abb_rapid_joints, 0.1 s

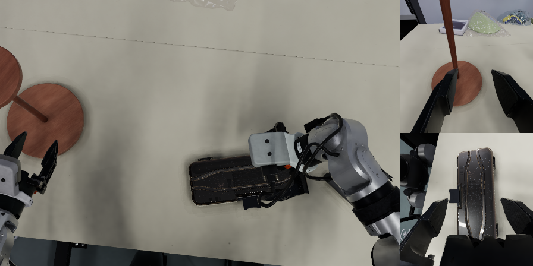R joints -63 -47 48 8 16 26 81, 260 -58 69, -28 55 -79, 95 25 -17, 84. L joints 23 46 31 -18 -49 15 -22, 257 312 101, 95 -14 -27, -14 -99 1, 49. Camera 146 30 833, 21 3 -98, 13 -99 0
T_ROB_R: MoveAbsJ [-63.5,-47.2,47.7,7.9,16.4,26.5,81.5], vmax, fine, tool0;
T_ROB_R: g_MoveTo 83.8;
T_ROB_L: MoveAbsJ [23.5,46.0,31.3,-17.6,-48.9,15.1,-21.5], vmax, fine, tool0;
T_ROB_L: g_MoveTo 49.4;

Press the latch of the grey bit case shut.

T_ROB_R: MoveAbsJ [-67.1,-44.2,51.0,12.7,17.0,26.2,81.6], vmax, fine, tool0;
T_ROB_L: MoveAbsJ [22.1,48.2,32.8,-11.6,-49.3,14.4,-25.4], vmax, fine, tool0;
T_ROB_L: g_MoveTo 50.5;
